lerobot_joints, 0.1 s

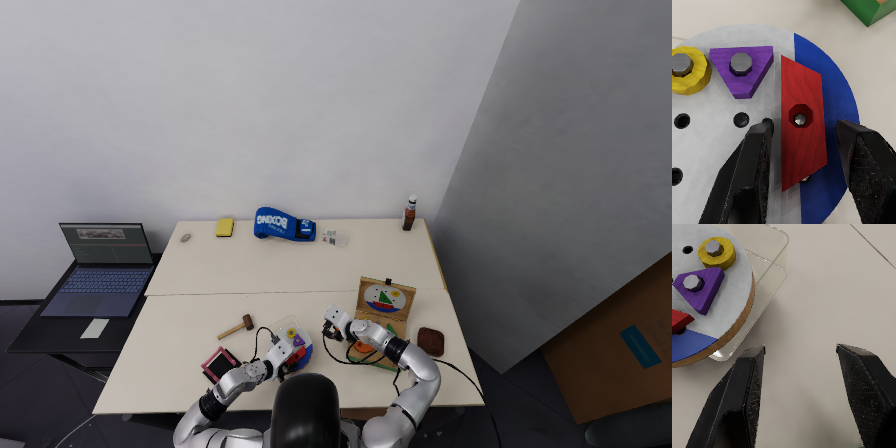R joints -74 -58 68 -4 75 34 12, 340 -28 107, 38 66 -65, 86 -51 -1, 41. L joints -23 55 -14 -42 -67 65 2, 249 79 88, 47 -56 -68, -77 -64 0, 35. Camera -62 -44 1023, 69 -2 -73, -3 -100 0
{"right_j1.pos": -74.3, "right_j2.pos": -58.3, "right_j3.pos": 67.9, "right_j4.pos": -4.1, "right_j5.pos": 75.2, "right_j6.pos": 33.8, "right_j7.pos": 11.6, "right_grip.pos": 50, "left_j1.pos": -22.6, "left_j2.pos": 55.5, "left_j3.pos": -14.1, "left_j4.pos": -42.1, "left_j5.pos": -66.8, "left_j6.pos": 65.2, "left_j7.pos": 2.0, "left_grip.pos": 42}

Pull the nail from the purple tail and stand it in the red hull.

{"right_j1.pos": -74.3, "right_j2.pos": -58.3, "right_j3.pos": 67.9, "right_j4.pos": -4.1, "right_j5.pos": 75.2, "right_j6.pos": 33.8, "right_j7.pos": 11.6, "right_grip.pos": 51, "left_j1.pos": -23.0, "left_j2.pos": 55.6, "left_j3.pos": -13.3, "left_j4.pos": -42.4, "left_j5.pos": -67.8, "left_j6.pos": 65.7, "left_j7.pos": 2.6, "left_grip.pos": 43}
